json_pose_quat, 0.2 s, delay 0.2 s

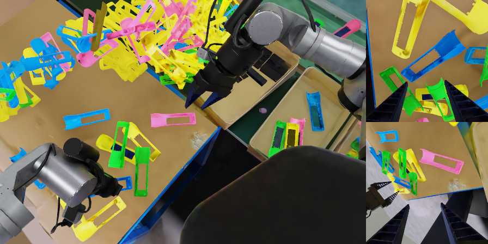R 377 -154 238, 5 62 -79, -24 -76 -61, 61. L 345 177 138, 2 1 -100, 86 51 2, 68. Camera 153 28 878, 29 -18 -94, -53 -85 0
{"right": {"position": [0.377, -0.154, 0.238], "rotation": [0.327, -0.937, 0.122, 0.018], "gripper": 0.061}, "left": {"position": [0.345, 0.177, 0.138], "rotation": [0.007, 0.493, 0.870, 0.007], "gripper": 0.068}}

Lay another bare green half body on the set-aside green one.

{"right": {"position": [0.377, -0.155, 0.238], "gripper": 0.062}, "left": {"position": [0.427, 0.138, 0.143], "rotation": [-0.032, 0.347, 0.931, -0.105], "gripper": 0.069}}
